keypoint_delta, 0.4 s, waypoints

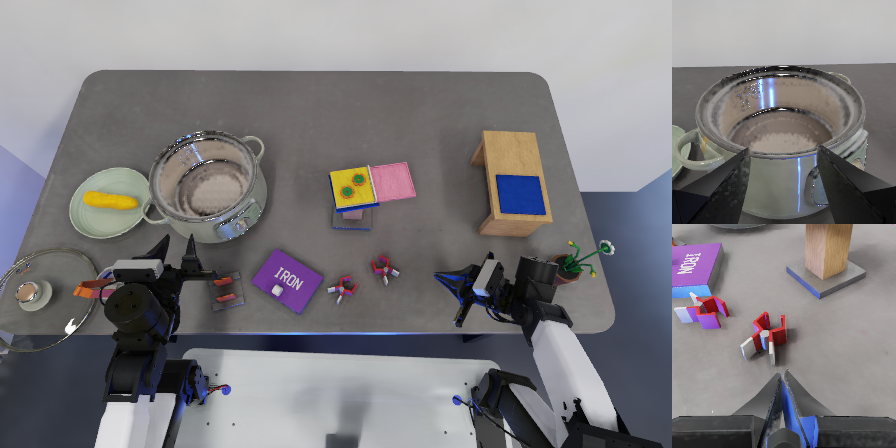R 215 764 225, -75 47 45, 55 8 83, 0. L -289 655 262, -1 27 96, 100 1 1, 41. Camera 855, 0 91 41, 100 0 0

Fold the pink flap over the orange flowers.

R462509561509461547514456544 L499499499506498500497499500
